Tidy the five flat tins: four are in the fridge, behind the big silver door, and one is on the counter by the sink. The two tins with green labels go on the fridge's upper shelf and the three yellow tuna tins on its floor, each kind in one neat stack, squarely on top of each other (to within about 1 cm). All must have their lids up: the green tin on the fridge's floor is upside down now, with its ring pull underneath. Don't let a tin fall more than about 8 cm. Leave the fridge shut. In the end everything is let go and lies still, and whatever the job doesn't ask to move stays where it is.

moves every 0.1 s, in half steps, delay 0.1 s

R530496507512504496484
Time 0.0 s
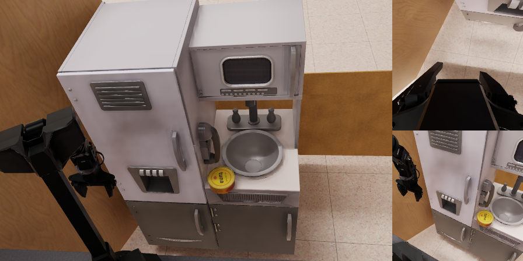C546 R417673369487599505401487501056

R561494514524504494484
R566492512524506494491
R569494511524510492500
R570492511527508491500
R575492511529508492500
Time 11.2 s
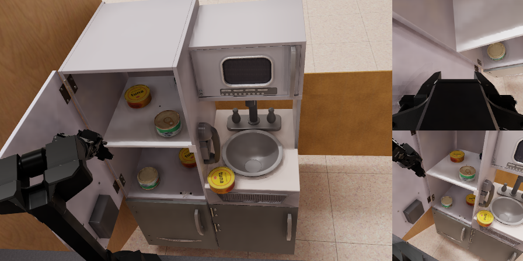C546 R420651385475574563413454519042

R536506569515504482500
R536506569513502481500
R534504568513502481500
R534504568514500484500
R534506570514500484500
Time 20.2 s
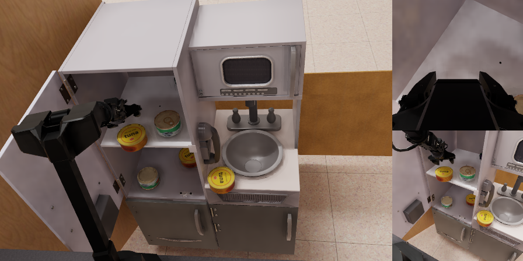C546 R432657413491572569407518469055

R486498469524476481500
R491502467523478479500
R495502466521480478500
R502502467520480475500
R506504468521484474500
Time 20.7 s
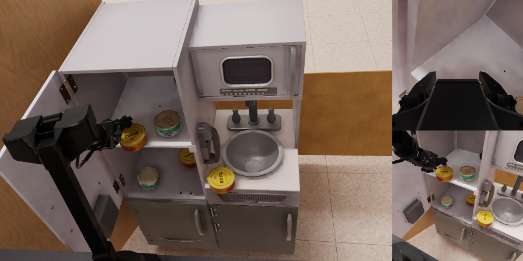C546 R429658404487559579421542455055

R509508471520486475500
R510512472515486476500
R518512475516488474500
R524508477519490473500
R525508479517490470500
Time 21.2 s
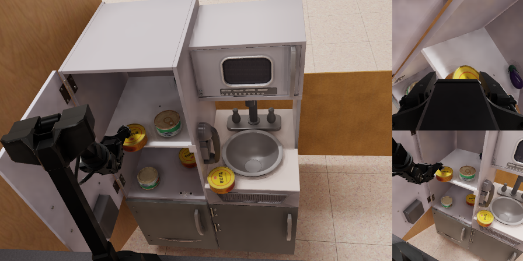C546 R430659397487547588440566456055

R524508481518488468500
R526508486520490469500
R530510488518494468500
R529510492518494468500
R528508493518494468500
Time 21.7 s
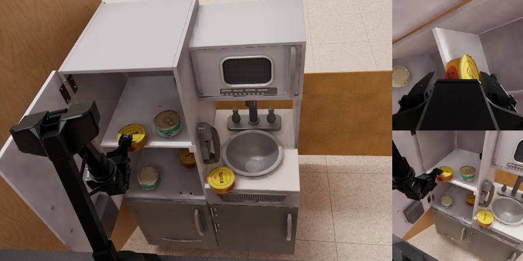C546 R434661392488533594467587465055

R527510495518496468500
R525508496519496471500
R520506503519496471500
R518502509520496469500
R513500516515498482500
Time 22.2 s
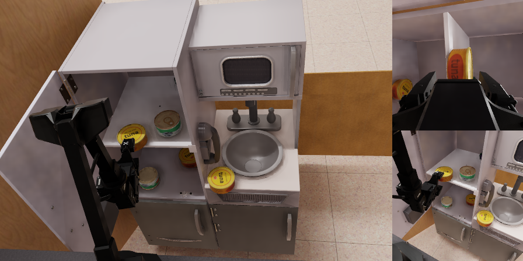C546 R437662391489519597495598480055

R509500521508502496500
R508496524509502499500
R507494522509502499500
R507496522507502498500
R509494522507504498500
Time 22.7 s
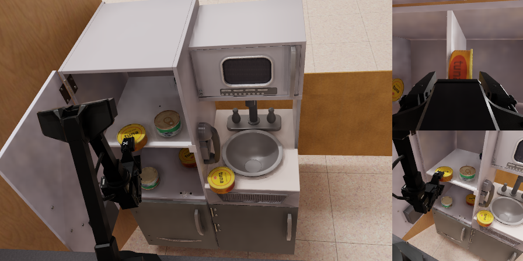C546 R437663394488515598499599485055

R508494520507502498500
R508496514505502498500
R507496509
R509494510
R509494510
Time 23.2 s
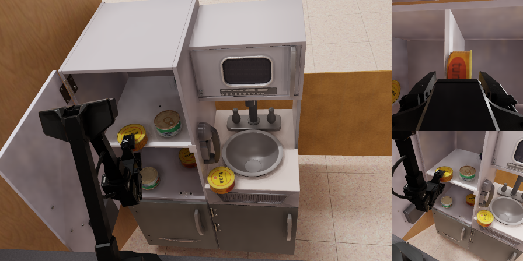C546 R436663396487513598499599487055

R510494508
R507498505
R505498504
R503498503
hold
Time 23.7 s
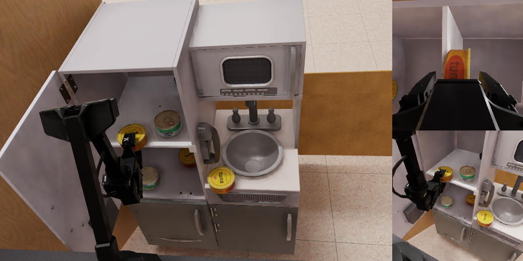C546 R437663397488512599500599488055

hold
hold
R500500500500500500460
R500498500502500501460
R500500500500500500460
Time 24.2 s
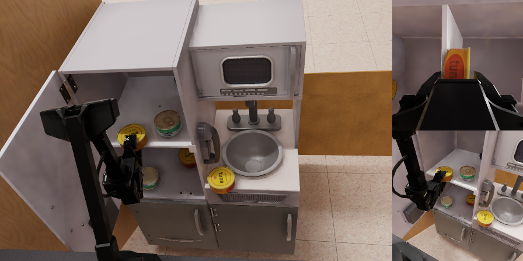C546 R437663397489512599500599488036

R500500500500500500471
R500500500500500500471
R500500500500500500471
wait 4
R499484474499500502490
R499466446497498501490
R498472435497496501490
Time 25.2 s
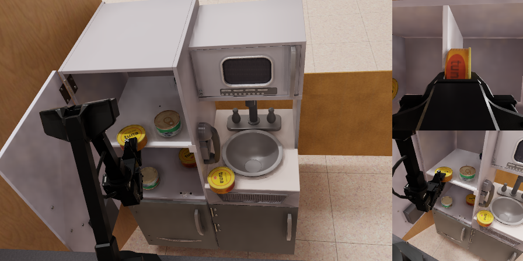C546 R438662394489513598500599487030

R497480439501494503490
R498510444493494502490
R497530445487494501490
R504552465485498501490
R513568483483502500490
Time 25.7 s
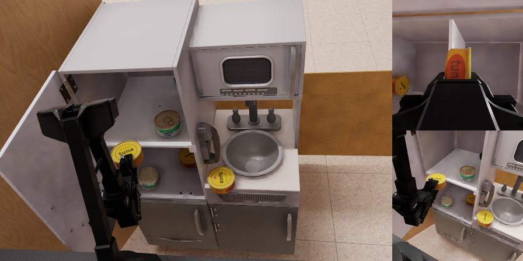C546 R437663380483517597500598482030

R521570501487506500490
R522566515490506498490
R526558527494508500490
R529552532496510499490
R531550537498510499490
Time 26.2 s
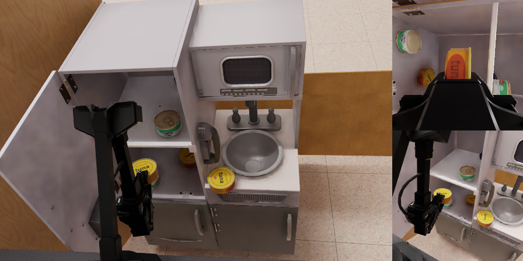C546 R442679382488527596499596473030

R531548542500510500490
R534544547501512498490
R533542549501512498490
R533540549503510499490
R535540549502512501490
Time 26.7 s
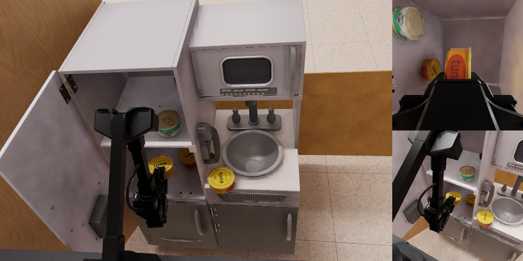C546 R450691394497527596498596473030

R534538551502512501490
R531536554504510500490
R531536554504510500490
R531536554504512501490
R527536555504510501490
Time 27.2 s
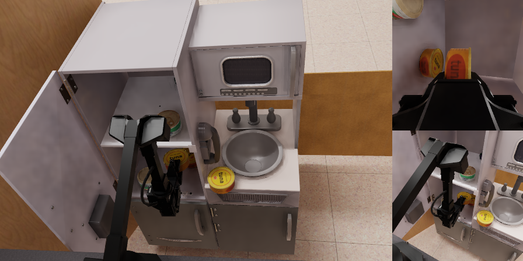C546 R458701407505525597498597475030

R520534550502508501490
R513520535502506501490
R507516528
R502518529502504501490
R500516528
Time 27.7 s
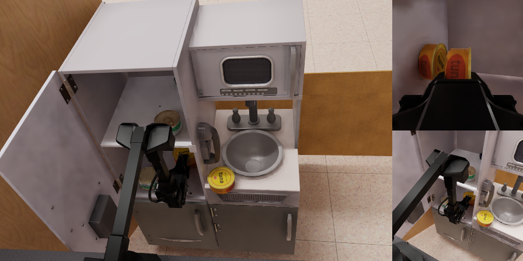C546 R462708417510523597497597477030

R497508518
R497508509
R495512507
R495514507
R495512507
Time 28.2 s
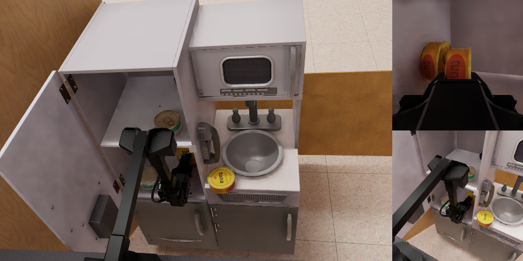C546 R463712420512523597497597478030

R495512507
R495512507
R496508505
R496502505
R495502502
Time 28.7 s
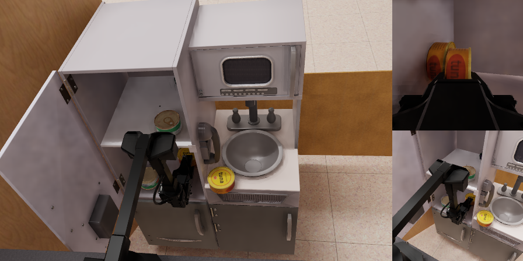C546 R463714421512522597497598478030

R495500502
R495500502
R496502500
R496502500
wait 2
R497500501500500500523
R496502499500500500523
R497500501500500500519
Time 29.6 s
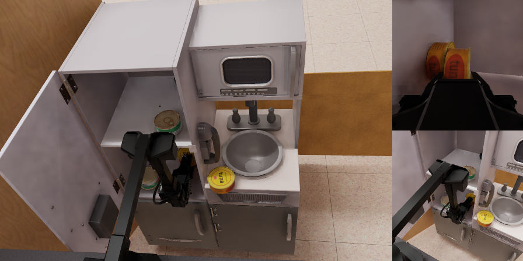C546 R463714421512522597497598478041

hold
hold
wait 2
R500496487
R503492475503500499500
R502492467
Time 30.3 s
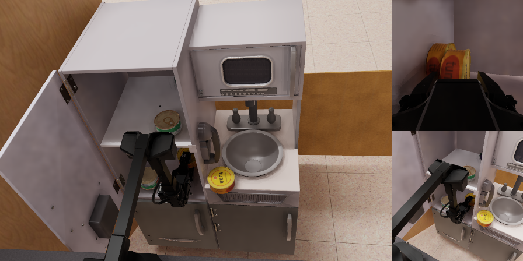C546 R463714420512522597497598478051

R505496463
R510484480498488499500
R513468500497474501500
R521472512502488501500
R518490515
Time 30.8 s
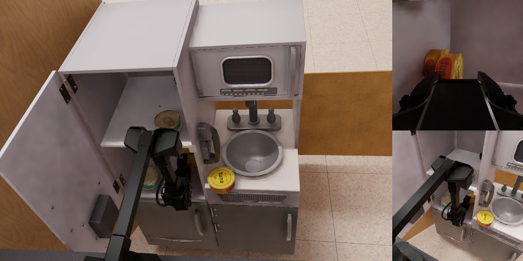C546 R462709417500520598500598480051

R503504516
R499504519
R498504523
R498504527
R500502517
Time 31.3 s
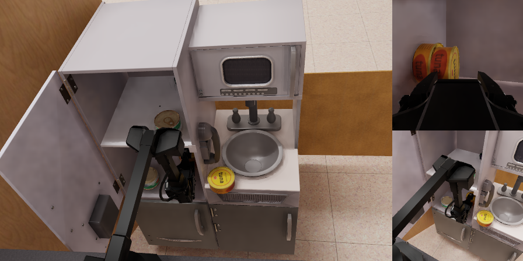C546 R464709422501521598500598479051

R499500504
R503496480
R508490462
R502496460496506511500
R497496473494510521500
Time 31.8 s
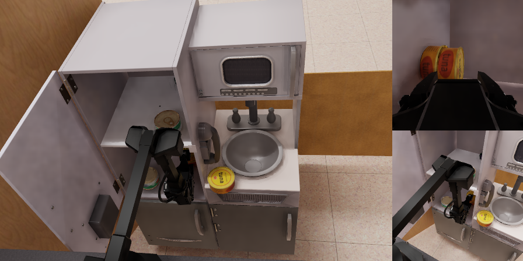C546 R462710419501523597497597477051

R496498488491512529500
R493498495492514533500
R484498503492514533500
R477500504489510534500
R475498510489510534500
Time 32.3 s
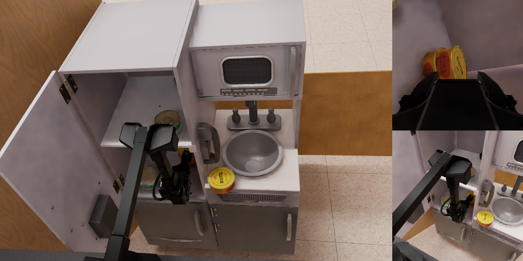C546 R461709418505529596467591474051

R477494515489512534500
R473494516492512533500
R470492517492512533500
R465496513489510534500
R467494515492510533500
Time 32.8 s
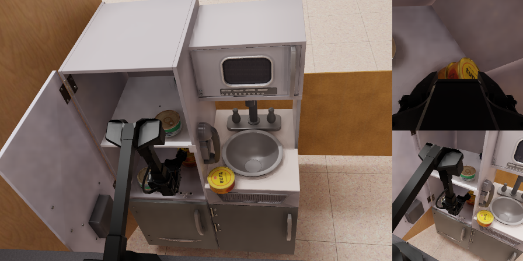C546 R455710421504541591435571471051

R467494515492512533500
R465494513490512533500
R464494512488512532500
R463494514488512532500
R462496511488512532500
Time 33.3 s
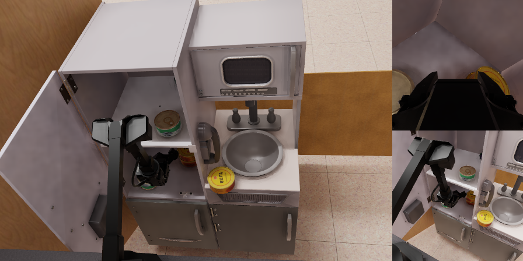C546 R446710423500552586413543474051

R461498507488514532500
R460502504488512527500
R466502505490508522500
R473500503491506518500
R484498503497504509500
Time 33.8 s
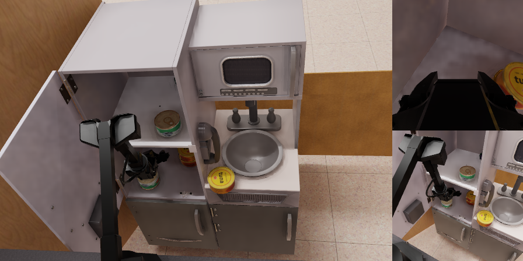C546 R437711424495561579403516482051

R487500501497502507500
R487500501494504511500
R483502500494504511500
R482500502495504509500
R482500502495502509500
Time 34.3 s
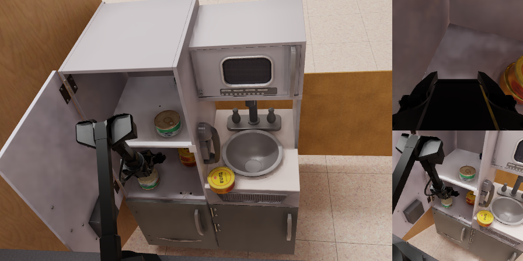C546 R434712424493565576401505487051

R487500501495502507500
R494500500
R497498501
R499496504
hold
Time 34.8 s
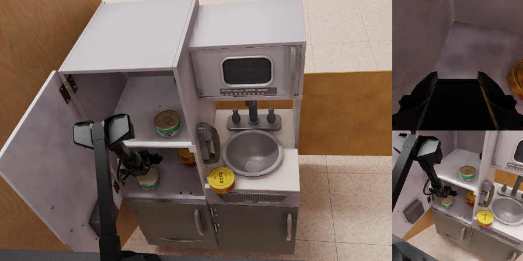C546 R432712424492567574401501488051

hold
hold
R502516505500500500491
R505536510497502501491
R506542519498502499494
R506550519
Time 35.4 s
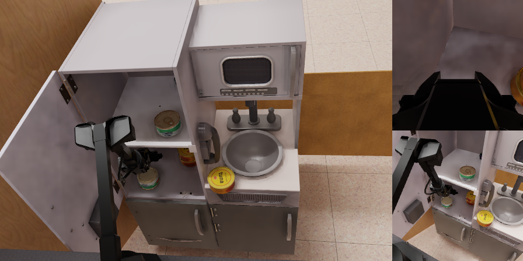C546 R431714428492566575401500489044

R507532505
R507518486497500501500
R502510473496500500500
R498506465493498497500
R500504466493498497500
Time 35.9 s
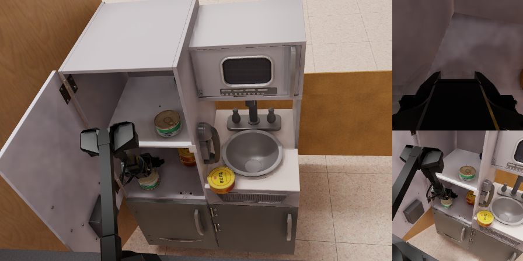C546 R431720427492569572401500489043

R497504469494498498500
R495504473
R500504477496498499500
R501504481
R499504478496498499500
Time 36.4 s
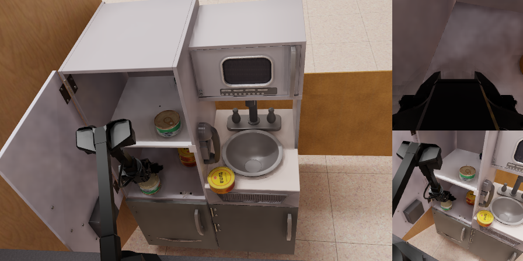C546 R431720421492571570401499489043

R502504477
R498504478496498499500
R500504483
R498504489
R499506491
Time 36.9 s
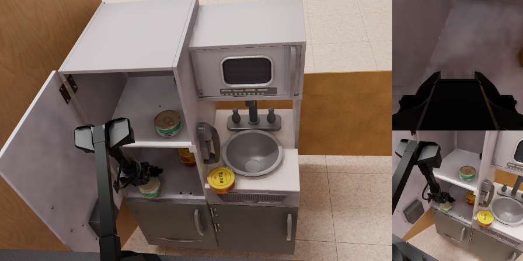C546 R430721418492573568401499488043

R500504494
R501504492
R500502494
R500504496
hold
hold
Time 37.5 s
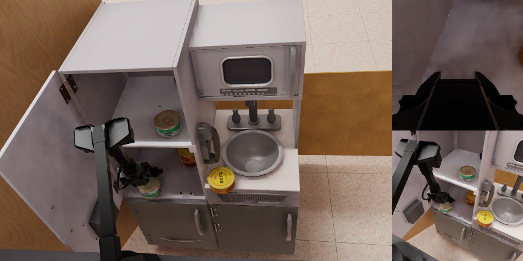C546 R430721418491573568401500488043

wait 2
R502500490500500500514
R503500480500500500514
R505500476500500500508
R505500476
R503500486
